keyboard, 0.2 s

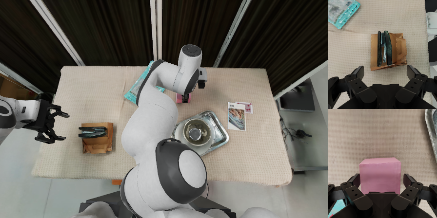R 108 832 413, 2 100 -3, 3 -3 -100, 85. L -395 693 193, 42 91 1, 4 -1 -100, 85. Camera 877, 1 93 37, 100 -1 0

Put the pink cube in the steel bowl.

R> f1 s1 x40 L> x1
